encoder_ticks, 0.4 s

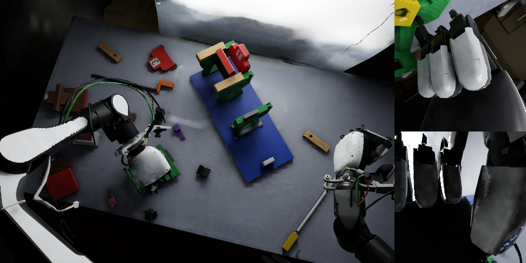R joints -30 -31 28 78 45 155, 404 -340 233, 20 -63 -75, -91 -40 9, 24, tips 44 99 70, 47 48 76, 26 78 11, 41 75 -2, 54 74 -18. L joints 46 -63 80 106 -87 29, 256 215 28, -40 33 -86, -63 -78 -1, 63, tips 37 -114 78, 38 -25 82, 23 -72 15, 36 -75 1, 52 -72 -12. Camera 174 47 985, 24 6 -97, 25 -97 0
1711,1695,2369,2937,2556,3812,24,44,99,70,47,48,76,26,78,11,41,75,-2,54,74,-18,2569,1334,2963,3255,1060,2379,63,37,-114,78,38,-25,82,23,-72,15,36,-75,1,52,-72,-12

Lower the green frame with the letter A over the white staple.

1711,1695,2369,2937,2556,3812,30,44,99,70,47,49,75,26,78,11,41,75,-2,54,74,-18,2472,1445,2803,3240,1207,2356,20,37,-114,78,38,-25,82,23,-72,15,36,-75,1,52,-72,-12
